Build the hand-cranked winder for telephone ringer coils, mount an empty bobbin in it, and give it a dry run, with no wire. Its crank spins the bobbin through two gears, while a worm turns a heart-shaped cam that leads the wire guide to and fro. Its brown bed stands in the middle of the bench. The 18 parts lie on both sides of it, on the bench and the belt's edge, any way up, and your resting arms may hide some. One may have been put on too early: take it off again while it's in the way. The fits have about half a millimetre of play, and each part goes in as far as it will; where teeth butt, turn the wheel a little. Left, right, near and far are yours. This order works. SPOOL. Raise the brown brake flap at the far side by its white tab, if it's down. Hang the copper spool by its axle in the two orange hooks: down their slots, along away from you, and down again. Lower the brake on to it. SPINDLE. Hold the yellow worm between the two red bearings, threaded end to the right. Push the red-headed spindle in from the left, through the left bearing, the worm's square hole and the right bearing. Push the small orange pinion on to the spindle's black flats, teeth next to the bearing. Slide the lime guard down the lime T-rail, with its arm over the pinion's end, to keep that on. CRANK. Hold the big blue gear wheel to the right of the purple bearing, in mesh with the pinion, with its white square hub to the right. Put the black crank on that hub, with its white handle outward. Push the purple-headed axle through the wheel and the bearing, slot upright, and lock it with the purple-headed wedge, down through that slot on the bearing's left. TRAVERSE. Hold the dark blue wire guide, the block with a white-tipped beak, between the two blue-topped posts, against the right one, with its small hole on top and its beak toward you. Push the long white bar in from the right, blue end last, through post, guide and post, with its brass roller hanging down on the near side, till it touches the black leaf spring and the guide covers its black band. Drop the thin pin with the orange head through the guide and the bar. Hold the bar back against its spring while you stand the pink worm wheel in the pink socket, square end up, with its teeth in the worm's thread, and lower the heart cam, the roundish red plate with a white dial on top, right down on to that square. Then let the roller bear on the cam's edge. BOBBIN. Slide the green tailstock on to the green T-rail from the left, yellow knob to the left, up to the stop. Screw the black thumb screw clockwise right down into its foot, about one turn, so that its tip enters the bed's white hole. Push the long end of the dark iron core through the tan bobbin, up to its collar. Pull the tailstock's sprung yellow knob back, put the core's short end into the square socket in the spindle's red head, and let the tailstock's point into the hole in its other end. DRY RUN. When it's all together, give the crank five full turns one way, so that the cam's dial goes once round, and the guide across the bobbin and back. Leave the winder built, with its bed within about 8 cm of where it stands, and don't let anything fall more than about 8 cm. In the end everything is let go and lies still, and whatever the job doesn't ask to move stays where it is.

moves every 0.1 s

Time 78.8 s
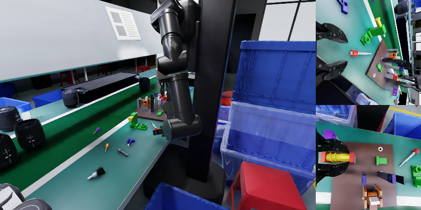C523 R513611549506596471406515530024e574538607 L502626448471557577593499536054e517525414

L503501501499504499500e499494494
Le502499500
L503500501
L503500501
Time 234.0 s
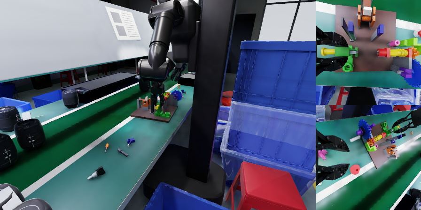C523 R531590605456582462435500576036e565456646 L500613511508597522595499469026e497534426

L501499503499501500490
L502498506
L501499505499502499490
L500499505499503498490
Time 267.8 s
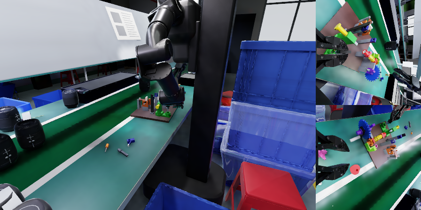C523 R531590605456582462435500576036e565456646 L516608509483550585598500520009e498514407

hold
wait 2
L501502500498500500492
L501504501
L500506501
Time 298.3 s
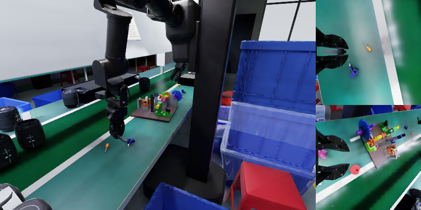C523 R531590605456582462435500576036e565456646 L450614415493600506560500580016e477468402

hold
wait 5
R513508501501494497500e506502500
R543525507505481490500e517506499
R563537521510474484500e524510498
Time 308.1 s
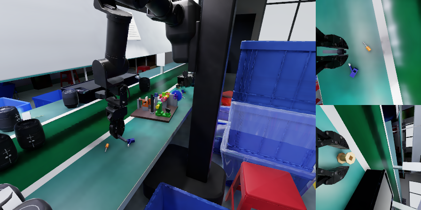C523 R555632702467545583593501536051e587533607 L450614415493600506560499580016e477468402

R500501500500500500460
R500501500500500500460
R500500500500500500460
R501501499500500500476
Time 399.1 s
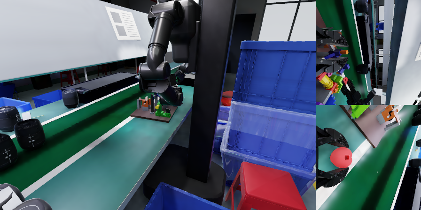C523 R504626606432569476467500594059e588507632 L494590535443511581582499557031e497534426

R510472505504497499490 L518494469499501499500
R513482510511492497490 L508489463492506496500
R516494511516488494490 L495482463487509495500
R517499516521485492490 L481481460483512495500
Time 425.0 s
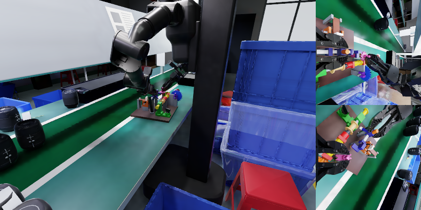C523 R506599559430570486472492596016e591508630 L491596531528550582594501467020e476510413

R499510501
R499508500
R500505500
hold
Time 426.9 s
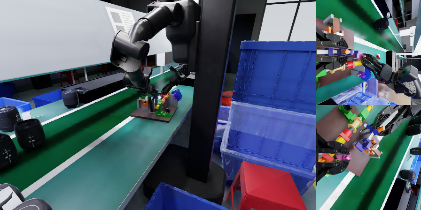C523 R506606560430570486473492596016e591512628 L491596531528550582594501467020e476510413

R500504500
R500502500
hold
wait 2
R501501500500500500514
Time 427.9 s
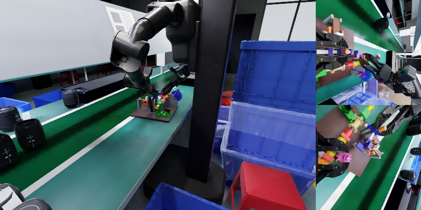C523 R506607559430570485472492596027e591512627 L491596531528550582594501467020e476510413

hold
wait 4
R505496501
R509491502
R519483506499501499500
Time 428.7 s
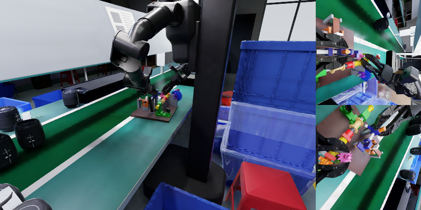C523 R508604561430570486473492596028e592508629 L491596531528550582594501467020e476510413

R527477510499502498500
R529486525497509493500
R526495537494515489500
R522502552494519486500
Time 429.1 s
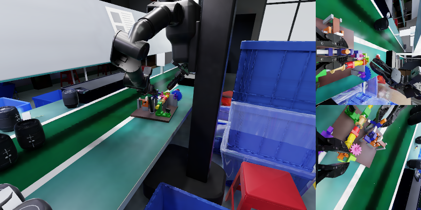C523 R519600573438578492489501599028e592494636 L491596531528550582594501467020e476510413

R521506559493522483500
R518507558494521484500
R515506553494519487500
R512505544496516490500
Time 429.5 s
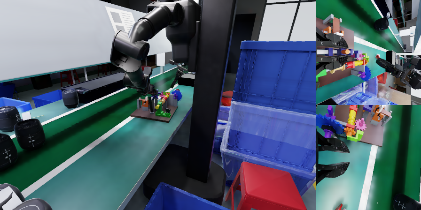C523 R528603595457590500521510597028e587480641 L491596531528550582594501467020e476510413

R510504538498512491500
R505503523498508494500
R502501516499505497500
R504502512498505497500
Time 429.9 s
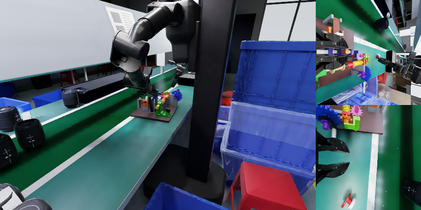C523 R530604604465594501533511594028e585474643 L491596531528550582594501467020e476510413

R504502516499505496500
R507505529497510493500
R512507540495515490500
R515509555495518486500
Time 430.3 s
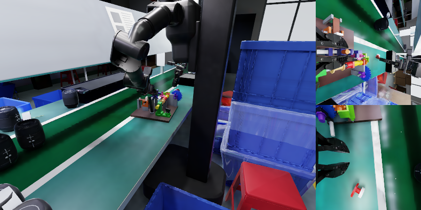C523 R536607615479598499551512585028e583470643 L491596531528550582594501467020e476510413

R517511561494521484500
R512513562496521486500
R511515558496519487500
R510515545496515490500
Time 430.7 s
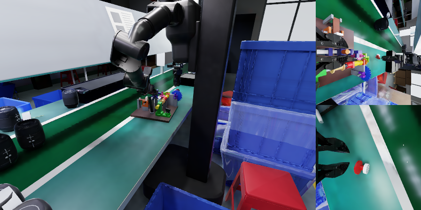C523 R543613637500600494575504566028e583473644 L491596531528550582594501467020e476510413

R506513538498512492500
R504509524498509495500
R501506516499506498500
R501503508
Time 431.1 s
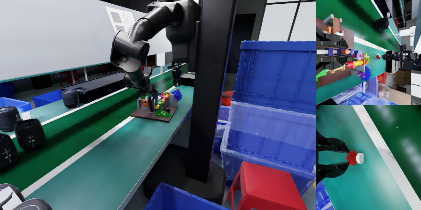C523 R545616646506599491582500558028e583480643 L491596531528550582594501467020e476510413

R500502502
hold
hold
hold
R497505503500500500540
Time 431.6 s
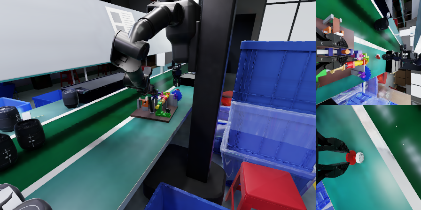C523 R545616646506599491582500557033e583482643 L491596531528550582594501467020e476510413

R495511506500501500540
R491522513500502500534
R489531518501502500517
R490531512501502501507
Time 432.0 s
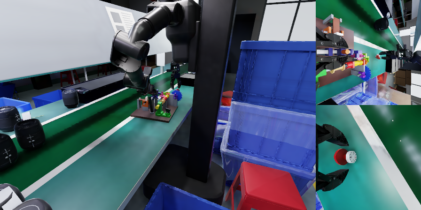C523 R542626651506599491583500556070e582495640 L491596531528550582594501467020e476510413

R494528505
R498520500
R500514498
R500506500
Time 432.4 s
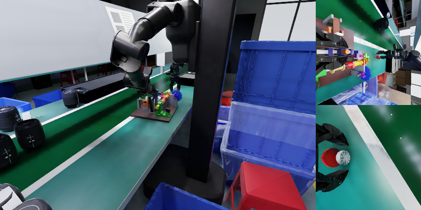C523 R541633652506599491583500555071e581502638 L491596531528550582594501467020e476510413

R501502499
hold
hold
R500501500500501500460
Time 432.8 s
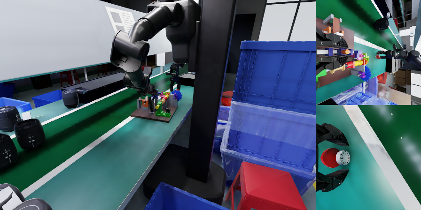C523 R541633651506599491583500555067e580503638 L491596531528550582594501467020e476510413

R500501500500501500460
R501501500500500500460
R501500500500500500460
R501500500500500500460
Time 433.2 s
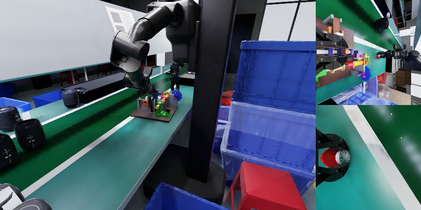C523 R541633652505599491584500555042e581503638 L491596531528550582594501467020e476510413

R501501500500500500460
R501501500500500500460
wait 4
R500493500
R500487500
R498470501500499501490
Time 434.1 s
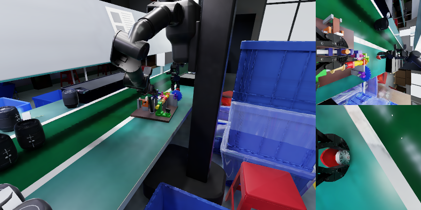C523 R542630651505599490584501555042e581498639 L491596531528550582594501467020e476510413

R496456500
R495445495500495505490
R494440487500491508490
R492446473500485512490
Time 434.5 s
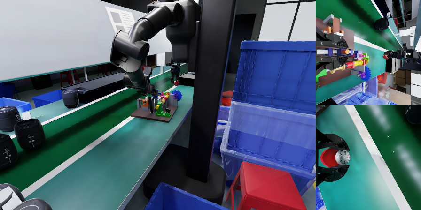C523 R537608648495599491578509562042e582473643 L491596531528550582594501467020e476510413

R490454462499480516490
R490468452497477519490
R487477451498476521490
R485486450497477522490
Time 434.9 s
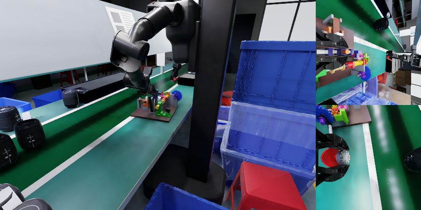C523 R531596630470594483546530583042e580455642 L491596531528550582594501467020e476510413

R484490450497478522490
R484492452498478522490
R483493451497477522490
R484494452497477522490
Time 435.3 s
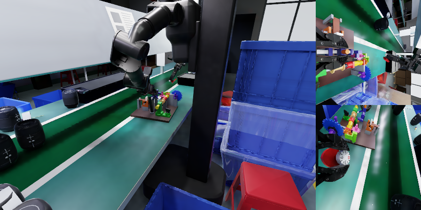C523 R524592609450579465502541591042e582461642 L491596531528550582594501467020e476510413

R483495454497478522490
R483495455497478522490
R482494456498478523490
R481494456498478523490
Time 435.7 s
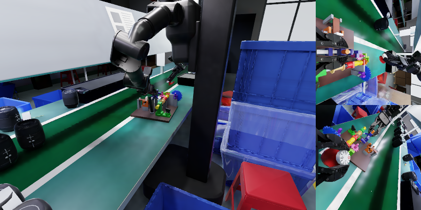C523 R518589589443559443457538582042e586476642 L491596531528550582594501467020e476510413

R479494456498477524490
R477494458498477524490
R477495459498478524490
R477497463499481522490
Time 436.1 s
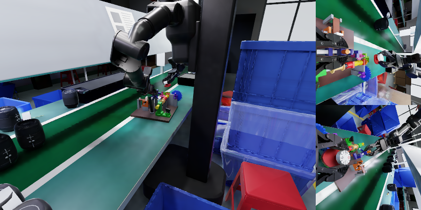C523 R512587570450538422422520559042e586495638 L491596531528550582594501467020e476510413

R479500467499483520490
R482504474499486516490
R484509480499489513490
R488508488500493509490
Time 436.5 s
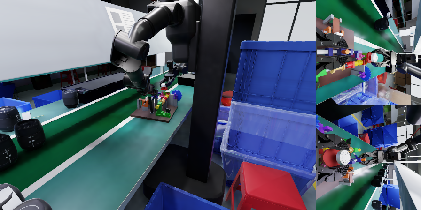C523 R507589558461526412409504542042e583511632 L491596531528550582594501467020e476510413

R490506493500496506490
R494503498500498503490
R495500501
R497499502
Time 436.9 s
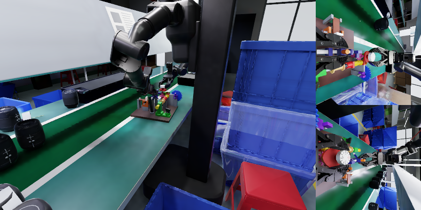C523 R506591557462525411408501539042e581516630 L491596531528550582594501467020e476510413

R497499502
R497499502
R497499502
R498499501
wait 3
R499500500500501500490
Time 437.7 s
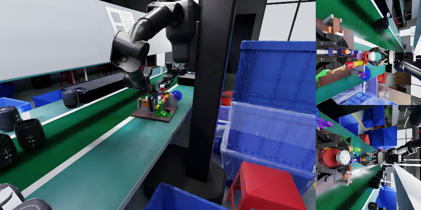C523 R505591557462525411408500539042e581515630 L491596531528550582594501467020e476510413

R499500499500503499490
R500502499500503498490
R502504499501503498490
R501507500
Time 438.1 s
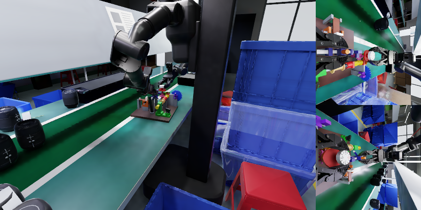C523 R504591557458526413410501543042e582515630 L491596531528550582594501467020e476510413

R503509499
R502508499
R502507499
R501504499
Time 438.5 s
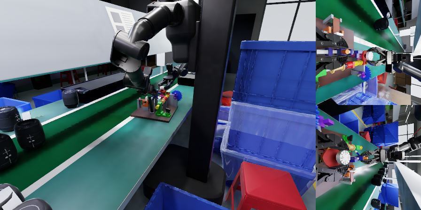C523 R505594557458526413410501544042e582517629 L491596531528550582594501467020e476510413

R501502499
hold
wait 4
R501504499
R501507500
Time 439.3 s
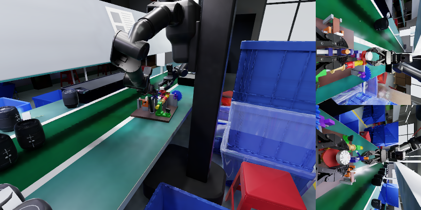C523 R505595557458526413410501544042e581518628 L491596531528550582594501467020e476510413

R500507500
R500506500
R500503500
hold
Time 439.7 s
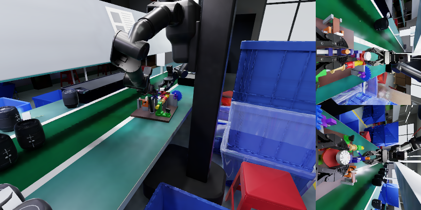C523 R505597557458526413410501544042e581519627 L491596531528550582594501467020e476510413

hold
hold
R500501500500500500520 L501500503499500499490
R500501500500500500520 L502500505
R500501500500500500517 L502500508
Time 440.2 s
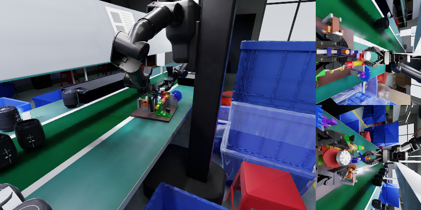C523 R505597557458526413410501544055e581519627 L492596532529550582594499467020e476511413

R499500500500500500508 L503500510
R502498506 L503500511500500499490
R506496512 L503500511
R510493522 L503500509
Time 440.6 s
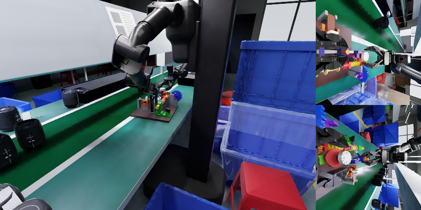C523 R507596560459526413410501543060e581518628 L493596536529550582594498467020e476513415

R513492527 L502500507
R510495523 L501500504
R507497515
R503498507
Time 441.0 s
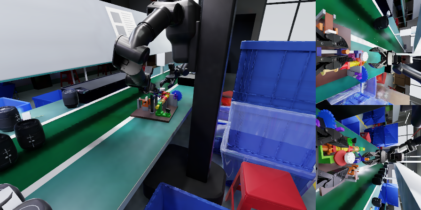C523 R510594567459526413410501543060e583515630 L493596538529550582594498467020e476514415

R501499503
hold
hold
R506501505499499498480 L500500500499500499520
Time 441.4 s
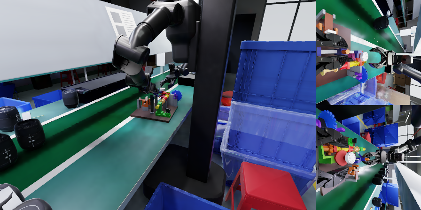C523 R511594568459526413410502543058e583514630 L493596538529550582594498467020e476514415

R512502508499498496480 L500500500499500499520
R523510514500497491484 L500500500500500500517
R531515518500496488494 L500502499500500500507
R529517517501496489500 L498499493
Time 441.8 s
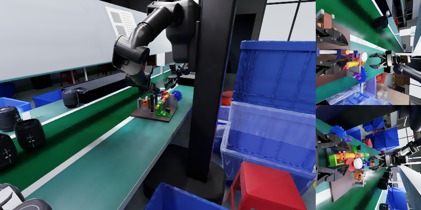C523 R520598573467530410409514538041e583512631 L493595538530549582594498467038e476513415

R522515514501497492500 L496495487
R514510509500499495500 L492487477499499500500
R508507506500500497500 L490480469498499500500
R513510506500498495500 L490482471497498500500
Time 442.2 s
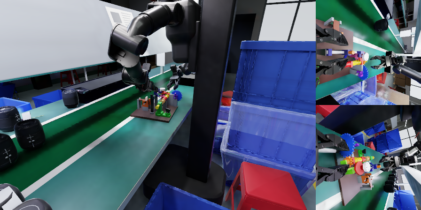C523 R526602577472533410409521536041e583513631 L490590528528551581595498468038e475504410

R519515510500497493500 L493484477497498501500
R524527515500497490500 L497489485498498500500
R528537517500497489500 L498493491498499500500
R522539513500498491500 L497493487496498500500
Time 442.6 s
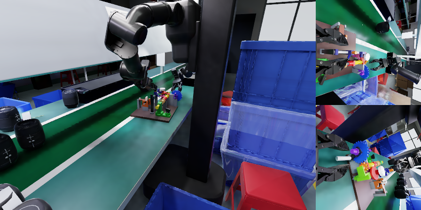C523 R537613583482536408411533531041e581520627 L488585522526554580596497471038e474494406

R514536510500499494500 L493492480495496501500
R507525507501499497500 L489493469492494502500
R502516505 L488494461490493502500
R500507503 L490497465491494501500
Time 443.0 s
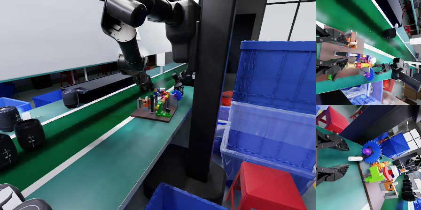C523 R541622585485537408412537529041e575529620 L482583510517564575598498480038e474480403

R498502501 L494499473493495500500
R498500501 L497500482495497500500
L499501488497498500500
L496501483496497501500
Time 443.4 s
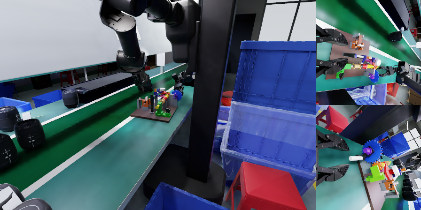C523 R541623585485537408412537529041e575530619 L480582503513568572599498484038e475472403

L494502474494495501500
L489506462490493501500
L487510454488492501500
L488515459489493501500
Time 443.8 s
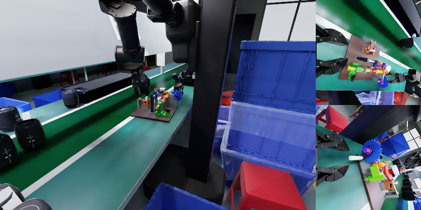C523 R540623585485537408412537530041e575530619 L475585488504577563600499494038e476463403

L491519467491494501500
L494515477494496501500
L498511484496497500500
L500506492
